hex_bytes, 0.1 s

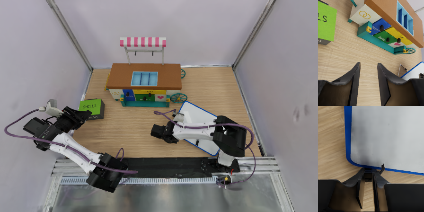R 67 838 291, 21 82 53, 94 -2 -35, 13. L -368 620 324, 19 34 92, 74 -66 9, 28. Camera 863, -2 86 51, 100 2 0

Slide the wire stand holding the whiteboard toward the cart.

85F85883380F85378CFFF800800800800800800ADD
